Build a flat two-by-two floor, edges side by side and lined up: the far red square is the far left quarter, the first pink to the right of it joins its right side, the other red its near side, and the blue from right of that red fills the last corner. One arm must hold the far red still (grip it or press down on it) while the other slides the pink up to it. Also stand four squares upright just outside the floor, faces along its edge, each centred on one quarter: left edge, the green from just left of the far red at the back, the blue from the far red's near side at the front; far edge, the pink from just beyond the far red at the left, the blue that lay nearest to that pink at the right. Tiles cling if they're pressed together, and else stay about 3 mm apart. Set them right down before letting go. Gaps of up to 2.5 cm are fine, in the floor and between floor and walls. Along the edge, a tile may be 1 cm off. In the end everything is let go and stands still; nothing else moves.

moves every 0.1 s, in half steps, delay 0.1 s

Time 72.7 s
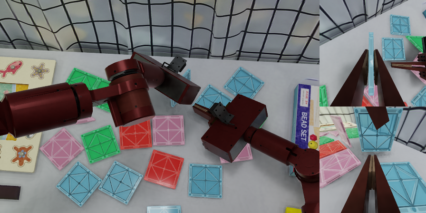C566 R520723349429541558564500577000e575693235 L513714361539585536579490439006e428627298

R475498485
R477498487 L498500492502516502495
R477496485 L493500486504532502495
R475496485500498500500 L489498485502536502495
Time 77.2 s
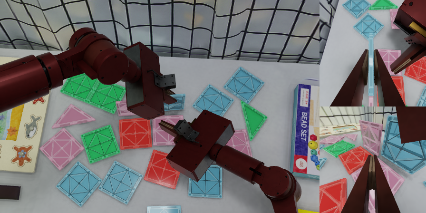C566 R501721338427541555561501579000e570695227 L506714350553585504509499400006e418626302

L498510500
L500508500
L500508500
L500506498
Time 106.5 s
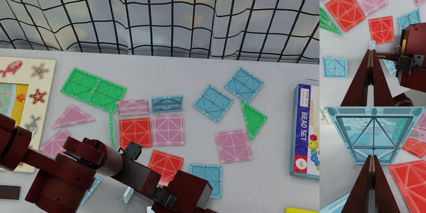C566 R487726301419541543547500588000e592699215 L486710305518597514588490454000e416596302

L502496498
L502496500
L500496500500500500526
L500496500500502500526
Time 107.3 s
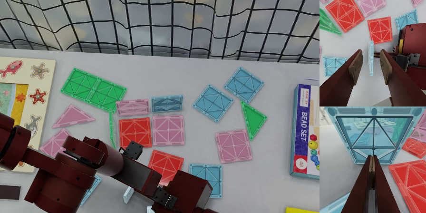C566 R487726301419541543547500588000e592699215 L487708305519597514588490453027e416595302

hold
L498506494498500506500
L495510490499502514500
L497512486499502516500
L497512486499502516500
L498516492499502510500
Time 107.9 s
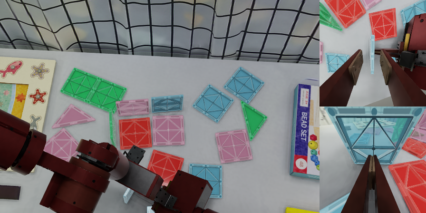C566 R487726301419541543547500588000e592699215 L485710303509599513588498452027e421595300

L498520498
L500520500
L498520502
L498520502500500500491e492530508
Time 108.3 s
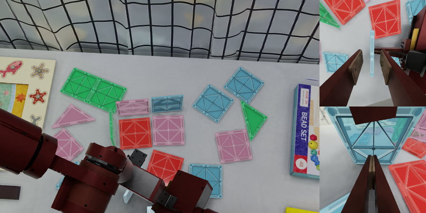C566 R487726301419541543547500588000e592699215 L485714302507599512588500452027e424598300

L500522500500500500491e490534509
R510496493 L500514500500500500479
R517492489 L500504500500500500481
R521492489 L500494500500500500495
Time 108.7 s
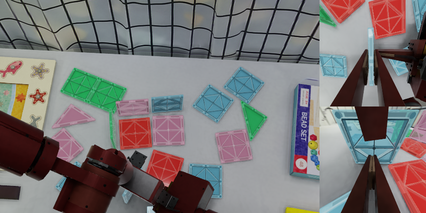C566 R488725300419541543547500588000e593699214 L485717302506599512587500451006e423602301

R521492489 L500490500500500500495
R520492501498496496500 L500484500500500500495
R519492513496494492500 L500478500
R517490519498494492540 L492486508500490500495
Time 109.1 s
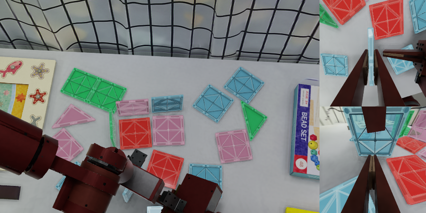C566 R492724299419543541546501589000e596698214 L485715303507599512588500452006e423601301

R517492517498494492540 L485496515500478500495
R517492517497494490535 L481500517500474500495
R517492517497494490515 L483500517500476500495
R511494509498496494500 L491498511500486500495
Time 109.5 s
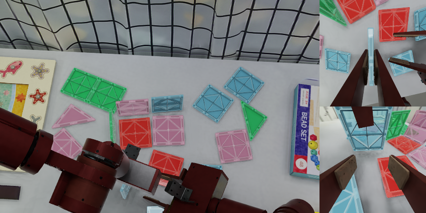C566 R496722303421549536542501591053e598697221 L483714305505599513594500465006e421600301

R509494510498496496500 L490500509500486500495
R511494511498494494500 L489500513500482500495
R513494513500496494500 L489500513500484500495
R511496511500498496500 L488500509500486500495
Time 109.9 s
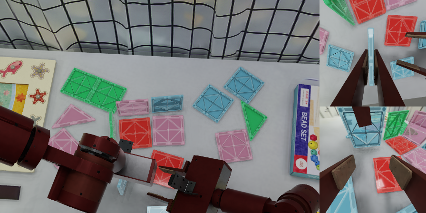C566 R498721305421552533538500592055e599696226 L480714307503599513597500476006e420600301

R511496509498496496500 L490500509500486500495
R509496510498496496500 L490500509500486500495
R508496508500498496500 L492500508500488500495
R506498506500498496500 L492500508500490500495
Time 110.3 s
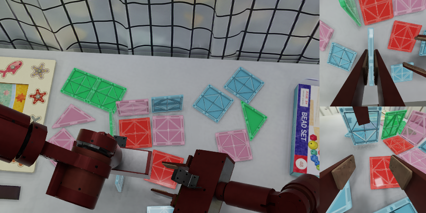C566 R500720306422555530536500593055e600695230 L478714309502599514599500486006e419599302

R506498508498498496500 L492500506500490500495
R506498508 L492500506500490500495
R506500506500498498500 L494500506500492500495
R506500504500496496500 L496500504500492500495
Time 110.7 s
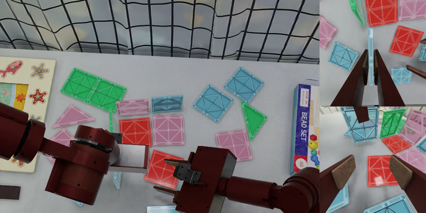C566 R501719308423557529535500594055e601695232 L477713311501599514600500494006e418599302

R504498504 L496500504500494500495
R504498504 L496500504500496500495
R504500504498500498500 L496500504500494500495
R504502504 L496500502
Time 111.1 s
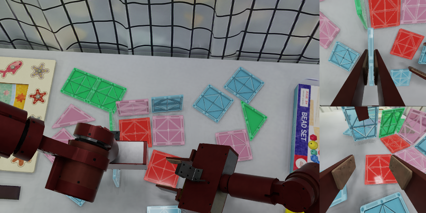C566 R502719309424558528534500594055e601694234 L476713312501599514600500498006e418599302

R502502504500498498500 L496500502500496500495
R502500504 L496500504500494500495
R504500504 L496500504
R504500502500498498500 L498500504500496500495
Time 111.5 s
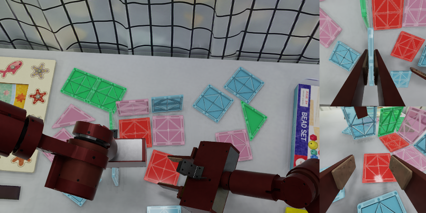C566 R503719310424559527533500594055e601693235 L475713312500599514600500502006e417599302

R504500504 L498500502500494500495
R502500504 L496500502500494500495
R502502504500498498500 L496500504500494500495
R504502504 L496500504
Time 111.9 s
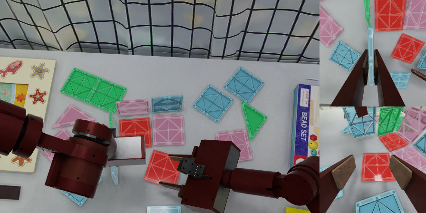C566 R503719310425560526533500595055e601693236 L475713313500599514600500506006e417599302

R504500502 L496500502500496500495
hold
hold
hold
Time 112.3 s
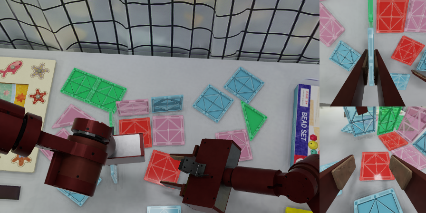C566 R504720311425561526532500595055e602693237 L474713313499599514600500508006e417599302

hold
L500508502
L498516504
L498514502
L500510500
L500508500
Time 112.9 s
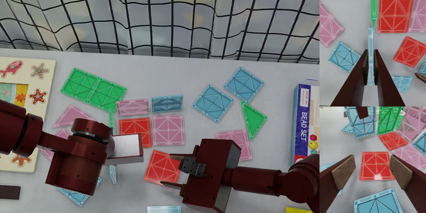C566 R504720311425561526532500595055e602693237 L473716314499599514600500509006e417601303

L500506500
L500506500
L500506500
L500504500
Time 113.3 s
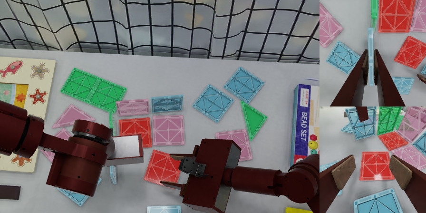C566 R504720311425561526532500595055e602693237 L473717314499599514600500509006e417602303

L502504500e494514502
L502502500500500500522e494514502
L502502498500500500522
L500500500500500500508
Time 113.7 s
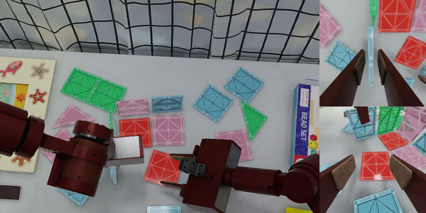C566 R504720311425561526532500595055e602693237 L473718314499599514600500509023e416604303

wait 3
L500492500
L500482500
L498478500
L500476500
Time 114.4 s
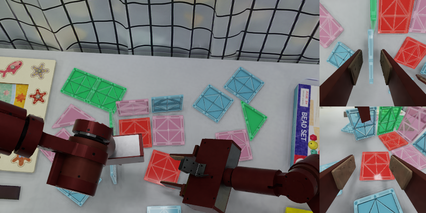C566 R504720311425561526532500595055e602693237 L473716314499599514600500509027e416602303

L500476502
L500478500
L500478500
L500476500
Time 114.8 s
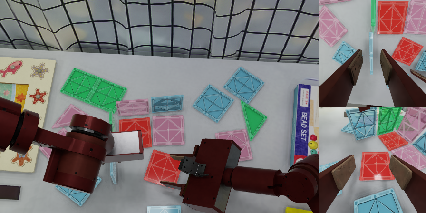C566 R504720311425561526532500595055e602693237 L473711314499599514600500509027e415599303

L500486500e504480496
L500496502e506486496
hold
hold
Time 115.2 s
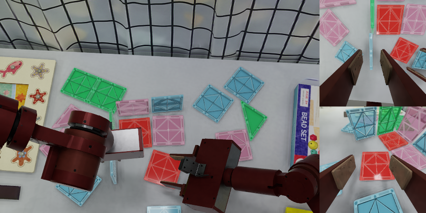C566 R504720311425561526532500595055e602693237 L474708314499599514600500509027e415596302

hold
R502498504498498498500
R506498506
R508496508500498496500
R504498504
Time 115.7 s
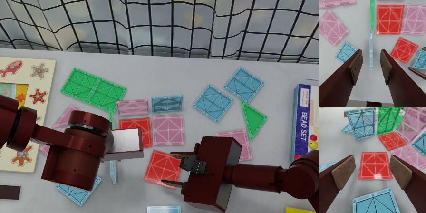C566 R505719311425562524531500595055e602692238 L474708314499599514600500509027e415596302

R502502504
R504506502498498498500
R502506502
R502504504
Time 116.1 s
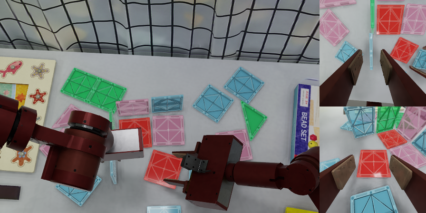C566 R506720312426563523530500595055e602692240 L474708314499599514600500509027e415596302

R502504502
R500504500
R500506500e488504495
R500506500e488504495
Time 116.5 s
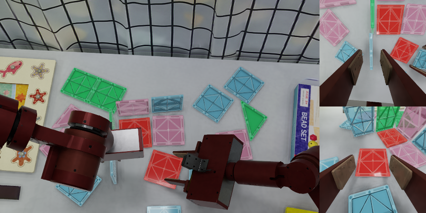C566 R506721312426564523530500596055e602691240 L474708314499599514600500509027e415596302

R500506500
R500504500
R500504500
R500506500
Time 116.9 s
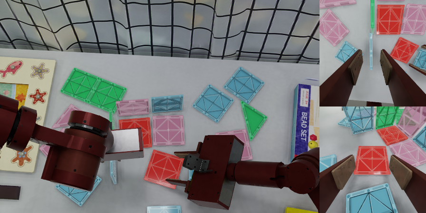C566 R507722313427564523530500596055e601692239 L474708314499599514600500509027e415596302

R500506500
R500504498
R498504498
R500504500
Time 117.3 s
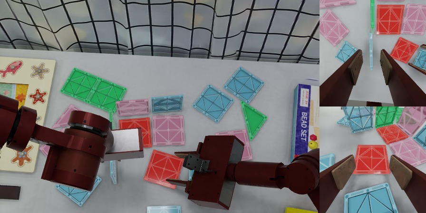C566 R507723313427564523530500595055e601692239 L474708314499599514600500509027e415596302

hold
hold
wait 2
R494504498 L500488500
R490510499 L500476500
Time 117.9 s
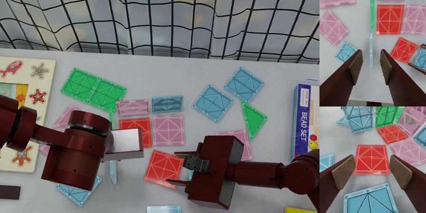C566 R507724313426564523530500595055e601692238 L474708314499599514600500509027e415595302

R494510498 L496472500
R498510500 L492474500
R500508500 L486476501e494466492
R500506500 L482478503e493462490
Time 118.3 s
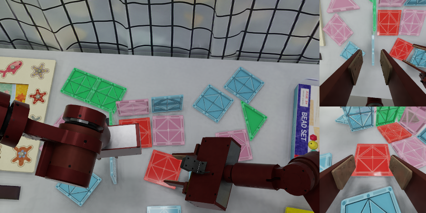C566 R506725313426564523530500595055e600693238 L473703314499599514600500509027e413591302

R500506500 L480478503
R500506500 L482478501
R496504500500498498500 L480480501
R494502500500496498500 L480480503
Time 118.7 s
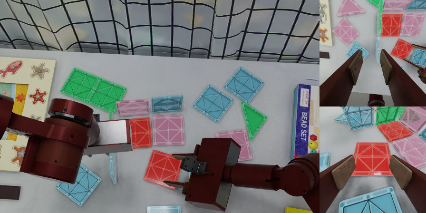C566 R506726313426563523530500595055e600693238 L468699314499599514600500509027e411585300

R492500500500494500500 L480480503e491464488
R490500499500492500500 L480480501e495460486
R490500499500490500500 L480478503
R490500501500490500500 L482480501
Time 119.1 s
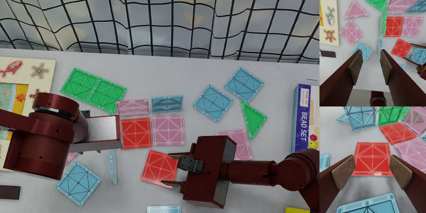C566 R504726313425564520525500597055e599692240 L465694314499599514600500509027e408579299

R494500500 L488488501
R492500500500494500500 L496496500e508484492
R490502501500492500500e480498509 Le513484489
R490502499500492498500e477498509
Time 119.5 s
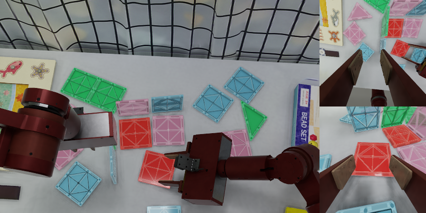C566 R502726313424564515520500598055e597691243 L463692315499599514600500509027e407576298

R488500499500492500500
R488500501500490500500
R488500501500490500500
R488500501500490500500
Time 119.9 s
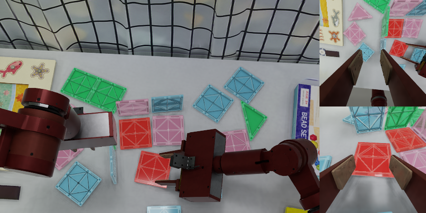C566 R499726313424564510514500599055e594690246 L462692315499599514600500509027e407575297

R490500501500490500500
R490500501500492500500 Le510490493
R488500499500492500500e474498507 Le510490493
R488500499500490498500e470498508
